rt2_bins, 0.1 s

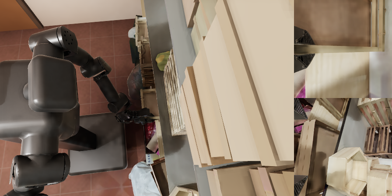R 271 -433 56, 75 32 -57, 38 -92 -1, 103. L 394 49 -315, 69 1 -72, -1 -100 -2, 17. Camera 323 -239 950, 3 33 -94, 99 -10 0

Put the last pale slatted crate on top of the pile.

0 128 128 128 128 128 128 0 128 128 128 128 128 128 255
